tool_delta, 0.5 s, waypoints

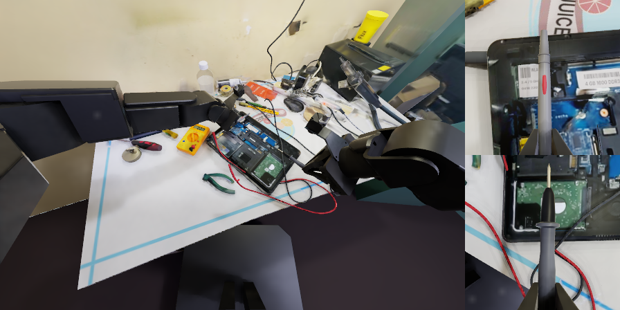R 175 313 145, -32 90 29, 68 1 73, 10. L 4 423 391, 46 80 38, 65 -1 -76, 9. Base. Camera 470, -1 86 50, 100 1 0

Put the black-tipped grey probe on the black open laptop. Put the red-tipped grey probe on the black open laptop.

R500500500500500500490 L494498504500500500491 B500500500
